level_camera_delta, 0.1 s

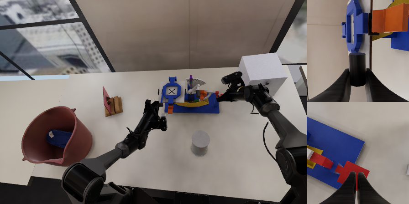R 223 743 464, -17 82 55, 96 1 29, 0. L -116 704 416, 33 31 89, -4 95 -32, 18. Camera 892, -16 84 52, 98 18 0

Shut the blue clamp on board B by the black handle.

L500509501500500500482
